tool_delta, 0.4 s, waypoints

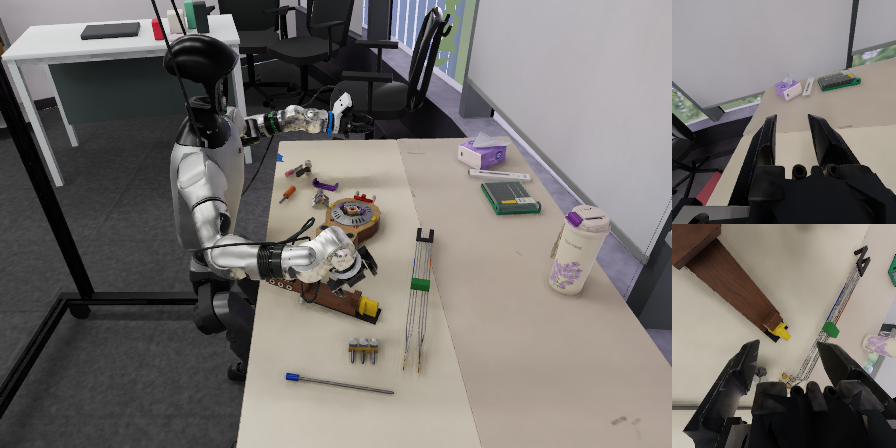R 44 665 713, 29 87 40, 82 -44 36, 66. L 96 591 1299, 97 14 21, 16 29 -94, 35. Camera 768, 0 59 81, 100 0 0

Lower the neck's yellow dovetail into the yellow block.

R532466521536502461501 L500500500500500500501
